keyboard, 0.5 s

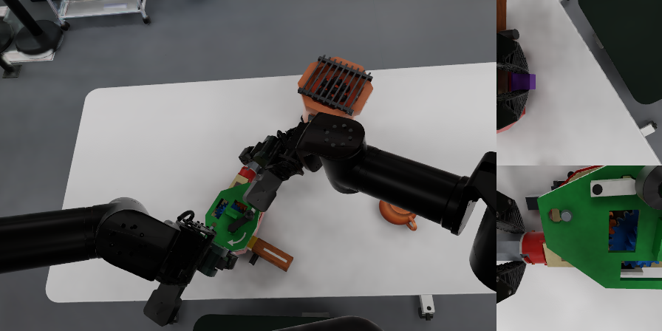R -63 827 382, -42 87 27, -74 -50 45, 33. L -127 815 168, 14 97 18, -85 2 52, 20. Camera 854, -8 90 42, 100 9 0

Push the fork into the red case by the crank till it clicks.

R> d1 x33 L> d2 w2 x20
